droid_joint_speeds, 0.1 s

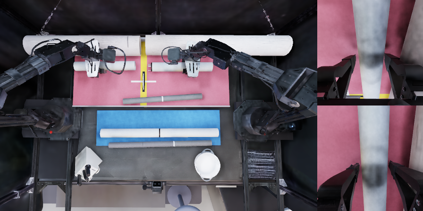R joints -41 13 15 12 51 -48, 250 -120 82, -1 26 -97, 100 1 0, 48. L joints 56 -2 36 -16 48 64, 249 252 85, 1 -26 -96, 100 1 1, 50. Camera 1 1 861, 8 0 -100, 1 -100 1

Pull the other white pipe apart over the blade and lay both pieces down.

[0.00, 0.00, 0.00, 0.00, 0.00, 0.00, 0.23, 0.00, 0.00, 0.00, 0.00, 0.00, 0.00, 0.24]
